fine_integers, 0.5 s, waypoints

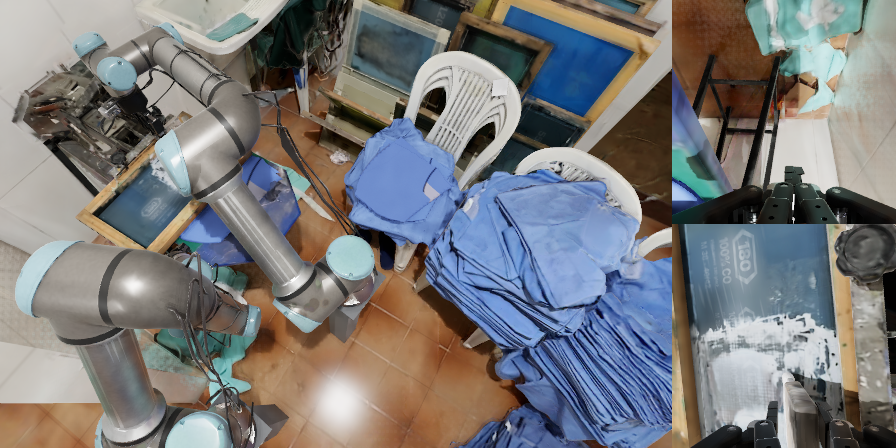R 737 -236 116, -27 0 -96, 96 1 -27, 34. L 482 30 -10, 71 7 -70, -10 100 0, 0. Camera -167 22 1081, 26 -33 -91, -79 -61 0
73700,-23610,11578,-20644,-20902,2808,3370,48236,2967,-1039,-1161,23491,458,6

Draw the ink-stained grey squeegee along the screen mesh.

77533,-23834,12644,-20621,-20884,2812,4854,48244,2959,-1041,-1165,23473,444,0
